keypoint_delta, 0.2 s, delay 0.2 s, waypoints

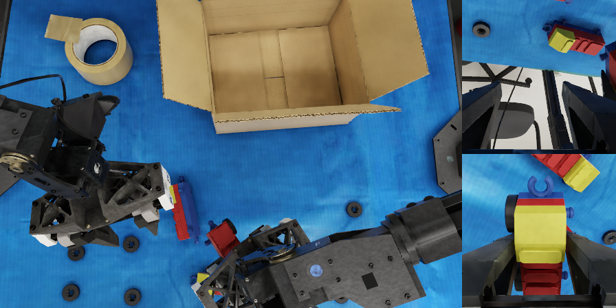R 20 556 -36, -21 98 0, -81 -17 -56, 31. L -117 492 7, 21 91 -35, 95 -11 29, 42. Camera 681, 2 98 21, 100 -2 0

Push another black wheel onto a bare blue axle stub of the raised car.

R561532530363446424398404454 L469577458468519517460517593
